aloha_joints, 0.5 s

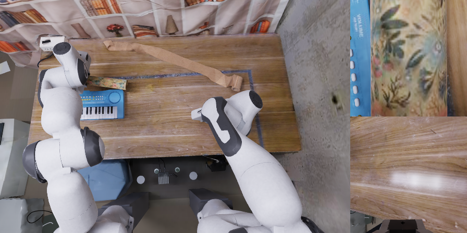R joints -1 -10 -1 -146 39 128 16, 428 -198 235, 0 50 -87, 0 -87 -50, 0. L joints 0 44 12 -85 -7 128 -21, 706 379 125, -1 4 -100, 98 -17 -2, 51. Camera 199 -47 1152, 26 -2 -96, -6 -100 1
[0.002, 0.770, 0.212, -1.479, -0.131, 2.237, -0.372, 0.65, -0.016, -0.166, -0.026, -2.551, 0.676, 2.234, 0.274, 0.00]

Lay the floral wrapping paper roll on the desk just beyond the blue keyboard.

[0.089, 0.981, 0.197, -1.214, -0.197, 2.172, -0.440, 0.60, -0.016, -0.166, -0.026, -2.551, 0.676, 2.234, 0.274, 0.00]
